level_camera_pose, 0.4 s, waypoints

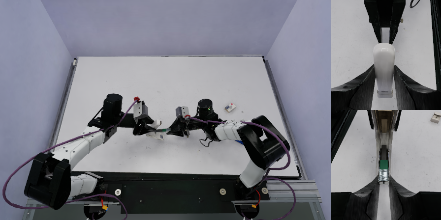R 6 856 398, -98 17 -9, -9 1 100, 16. L -57 793 394, 96 28 9, 10 -2 -100, 28. Camera 951, -1 86 51, 100 1 0
R501714350402517491491501600016 L486698348596528509510498400028

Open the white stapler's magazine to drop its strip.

R502714349402518489490502599013 L486699348595529509510498401000
